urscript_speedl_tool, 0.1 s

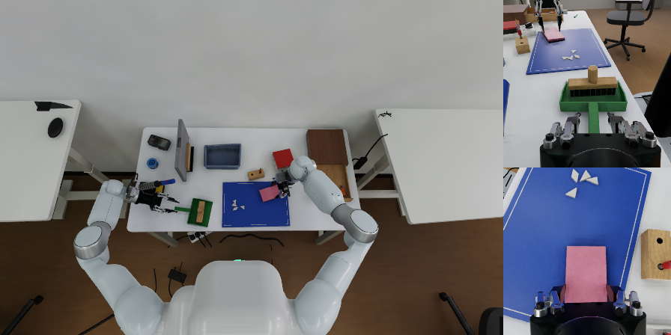R 135 1344 458, -30 95 -4, -31 -6 95, 64. L -350 1318 368, 83 55 -11, -13 0 -99, 40. Camera 1375, 1 91 40, 100 -2 0

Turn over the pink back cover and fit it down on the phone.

speedl(in_tool([-0.015, -0.005, 0.005, 0.15, 0.13, -0.05]), a=5) # right
rq_move(92) # right
speedl(in_tool([0.000, 0.000, 0.000, 0.00, 0.00, 0.00]), a=5) # left
rq_move(132) # left
